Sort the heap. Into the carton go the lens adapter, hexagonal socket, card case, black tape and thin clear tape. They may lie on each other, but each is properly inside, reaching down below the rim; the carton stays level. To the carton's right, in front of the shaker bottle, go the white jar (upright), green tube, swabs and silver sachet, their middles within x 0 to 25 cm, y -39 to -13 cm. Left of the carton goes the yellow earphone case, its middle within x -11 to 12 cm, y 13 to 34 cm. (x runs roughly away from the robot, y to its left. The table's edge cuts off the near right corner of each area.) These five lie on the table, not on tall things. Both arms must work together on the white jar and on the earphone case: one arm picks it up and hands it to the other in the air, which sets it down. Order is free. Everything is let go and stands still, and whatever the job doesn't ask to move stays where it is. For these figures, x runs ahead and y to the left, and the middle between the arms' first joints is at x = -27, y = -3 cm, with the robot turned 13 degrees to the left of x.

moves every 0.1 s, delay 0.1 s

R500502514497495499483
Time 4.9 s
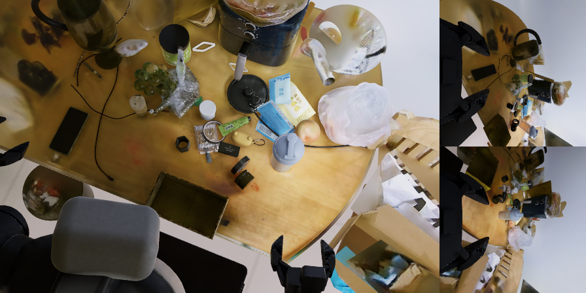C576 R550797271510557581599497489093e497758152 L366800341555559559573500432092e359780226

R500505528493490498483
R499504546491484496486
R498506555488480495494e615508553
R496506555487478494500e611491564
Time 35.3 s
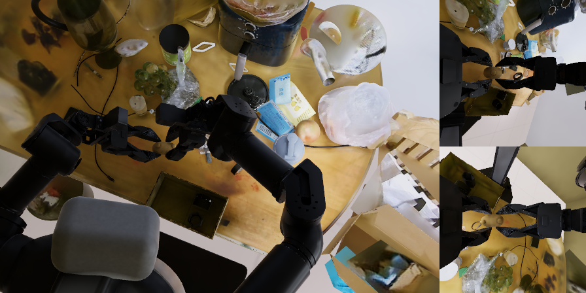C576 R459826332445583488496512599045e540740274 L456824332575566495503488401038e357785271

R500500500500500500508
hold
hold
hold
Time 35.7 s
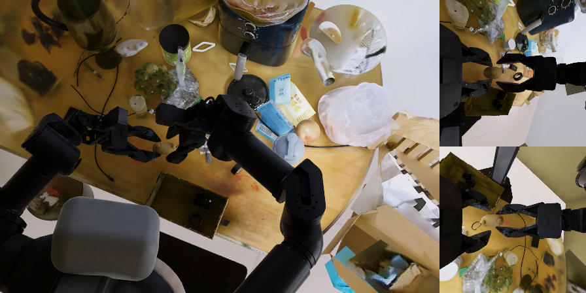C576 R459826332445583488496512599059e540740274 L456824332575566495503488401038e357785271

hold
R508488502
R516477503
R527476510504498495500 L490506500500497496490
R533481513506495490500 L480511499501494492490
R540498517509492485500 L464522498500490489490
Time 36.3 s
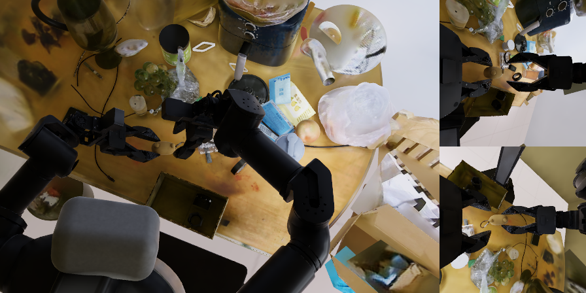C576 R467818334449585489494509599059e543735273 L454824333578563497505490401038e356785266

R547514522511490481500 L456526498500488486490
R550524523511489480500e496498504 L453535498499486486490
R549525524512489480500e495502503 L457538498499486485490
R548526523511490480500 L471538498498490489490
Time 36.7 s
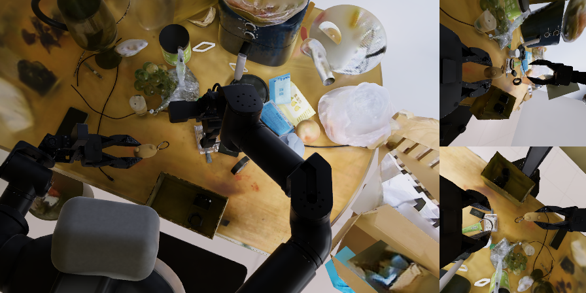C576 R486823345475597500480495598059e543731275 L439834332589544511518490402038e355784246

R548526523511489480500 L482537499498493494490
R545525523511489480500 L495525500500497497490
R543526520511490480500 L499519500
R527526513507493487500e493515501 L501514501e497500510
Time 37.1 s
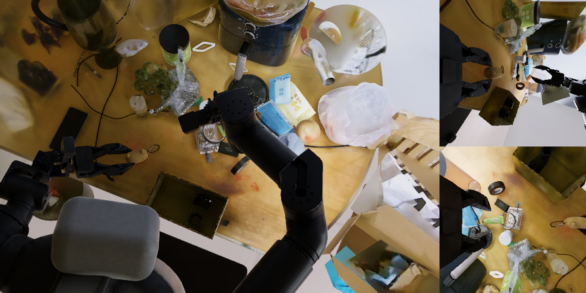C576 R505833355502599515462487591059e540731277 L433847331591537518525487404038e358786243

R517526508502498495500e493519500 L501512501e495499510
R507517503 L500509499
R503505501 L501506500
L501503501
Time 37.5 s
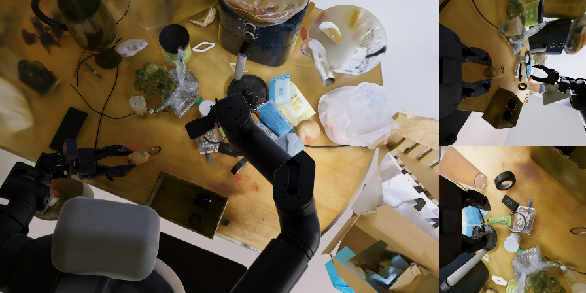C576 R511841358509598519457487589059e538736277 L433851331591537518525486404038e358786245

hold
hold
hold
R500500500500499500491 L500499501500500500514
R500500500500499500491 L500499501500500500513
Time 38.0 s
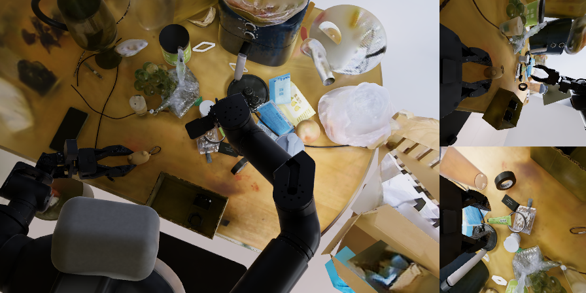C576 R511841358509598519457486589058e538736277 L433852331591537518525486404038e358786246

R500500500501500499493 L500499500500500500511
L500500500500500500505
hold
hold
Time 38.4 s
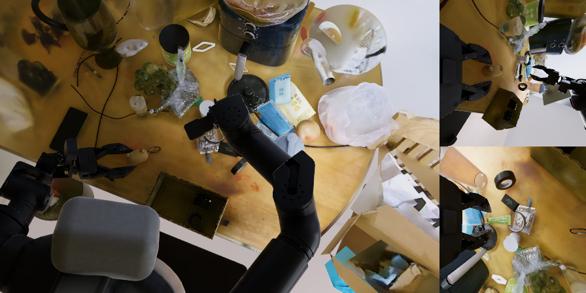C576 R510841358510597520457486589051e537736277 L433852331591537518524487404049e358786245

hold
hold
R502514503 L490488498
R503527506 L479476496
R502530503 L472458495
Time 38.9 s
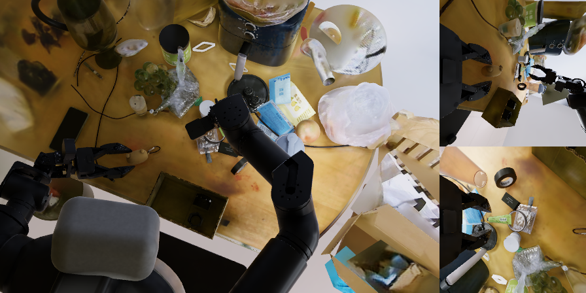C576 R511844360510597521457485589051e536737278 L431848331591537518525486404049e356784244

R501526502 L472447494
R501519502 L480451496
R501516502 L486461497
R501511502e492514498 L494479497
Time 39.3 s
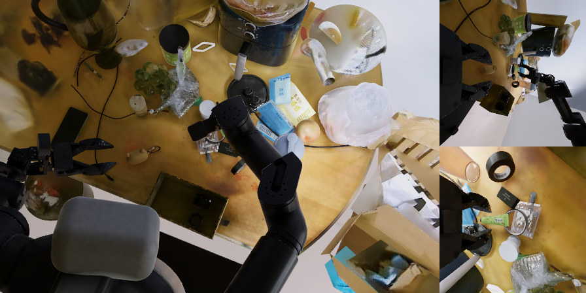C576 R512853361510597520457486589051e531744279 L422830330591537518525486404049e348778237

R500508501e495512497 L498493499
R497505499
R499502499
hold
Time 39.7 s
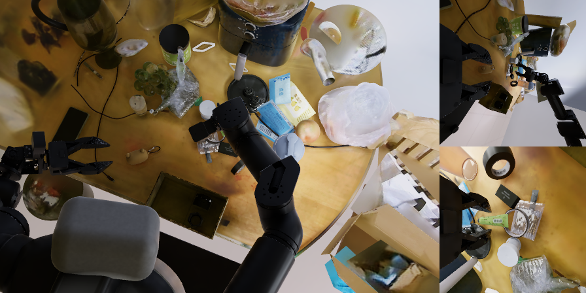C576 R513856361510597520457486589051e529747278 L421826329591537518525487404049e346776236

hold
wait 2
R499500500499500501460
R499500500499500501460
R501500500500501500460
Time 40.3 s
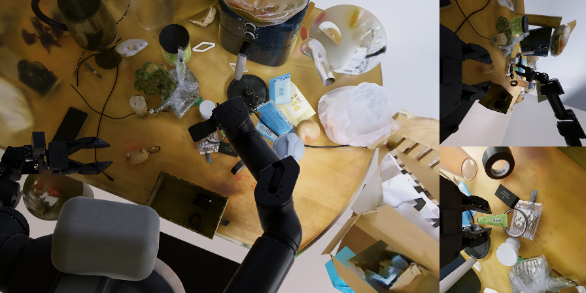C576 R512856361510598520456486589035e529747278 L421826329591537518525487404049e346776236

R500500500500500500471
R499500499500499500471
R500500500500500500471
R500490500
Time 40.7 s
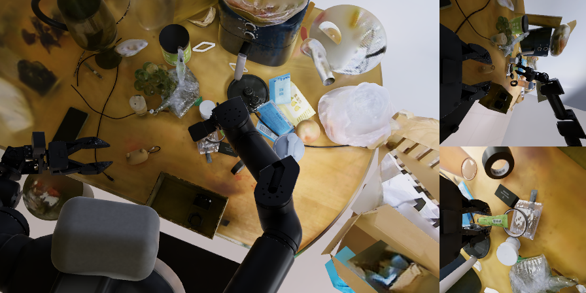C576 R512856361510597520457486589029e529746278 L421826329591537518525487404049e346776236

R501480499
R503466495
R505458490
R505465489
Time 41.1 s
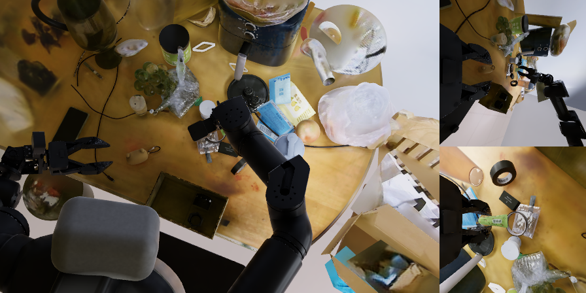C576 R513847359510598519457487589029e535742277 L421826329591537518525487404049e346776236

R504475489e522491487
R502488493e511499492
R500496499
hold
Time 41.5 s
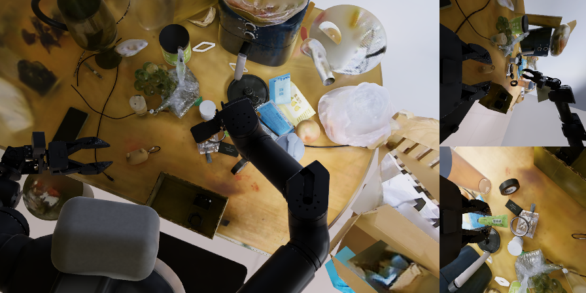C576 R515839355510598520457486589029e544738272 L421826329591537518525487404049e346776236

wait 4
R501494486500503500490
R502489471500507500490
R504484455500510500490
R504480445500512501490
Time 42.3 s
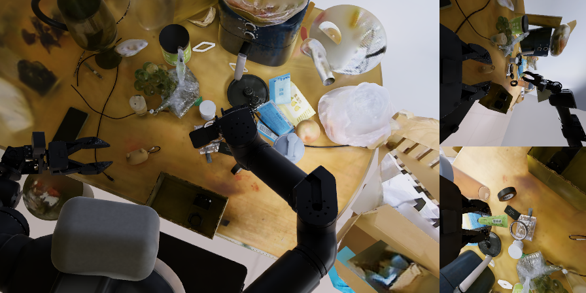C576 R516836347512597519464486592029e549737268 L421826329591537518525487404049e346776236

R506483440500513501490
R510487440500515501490
R517499443499513501490
R522510445499511500490e519511460
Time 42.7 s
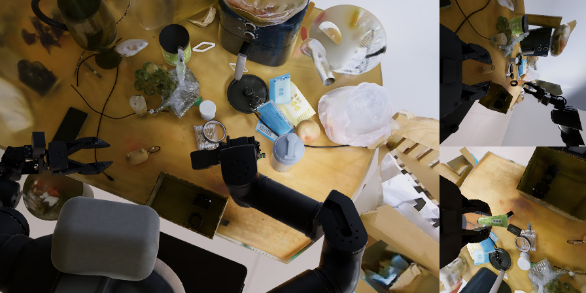C576 R521829324515597517485485598029e559736255 L421826329591537518525487404049e346776236

R530525455499512500490e514518462
R530538461499512501490
R525540475499511500490
R516540482499509500490
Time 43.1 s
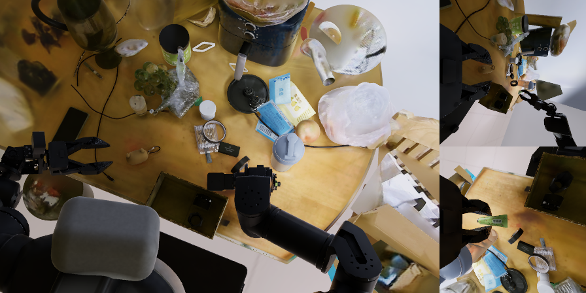C576 R533840308518597514502485599029e565741242 L421826329591537518525487404049e346776236

R506531493500504500490
R502525495
R500518500
R501515499
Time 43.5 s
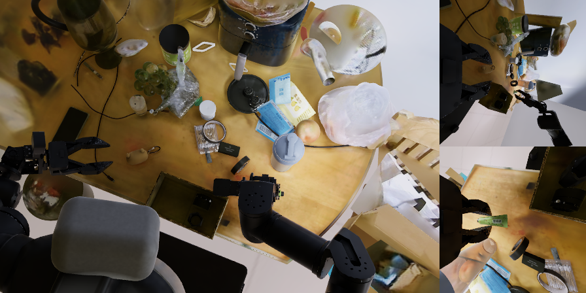C576 R536851304519597513507486599029e563747240 L421826329591537518525487404049e346776236

R500510500
R500508500
R500504501
R500502500
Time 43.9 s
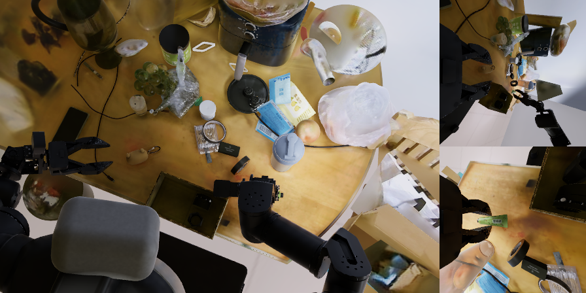C576 R536855304519597513507486599029e562749240 L421826329591537518525487404049e346776236

hold
hold
R501501501500500500514
R500500501500500500513
R500500501500500500511
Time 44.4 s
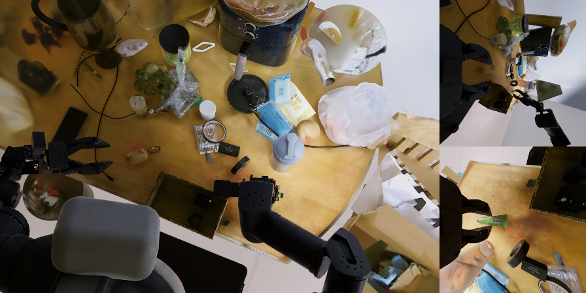C576 R536856304519597512507486599033e562749240 L421826329591537518525487404049e346776236

R500500500500500500505
hold
hold
hold
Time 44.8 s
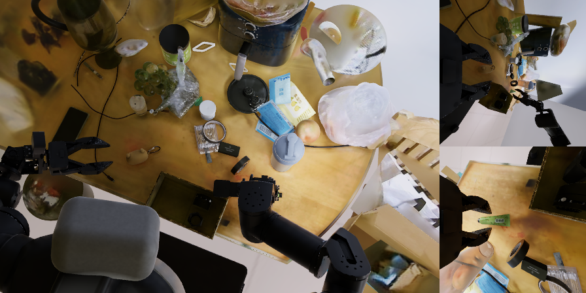C576 R535856304519597512507486599041e562749240 L421826329591537518525487404049e346776236

hold
R499485499
R498470499
R495461504501493501500
R493460507501487501500
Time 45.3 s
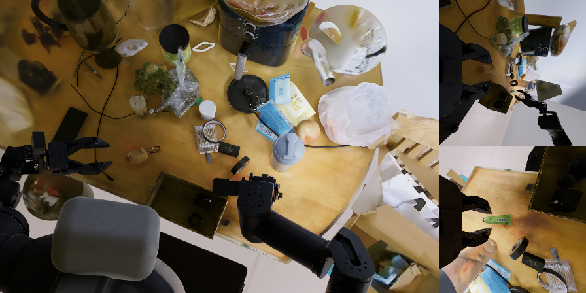C576 R534848304518598513505486599041e564746240 L421826329591537518525487404049e346776236

R492468513502481501500
R489477520503475501500
R489485524502474501500
R488488529502475501500
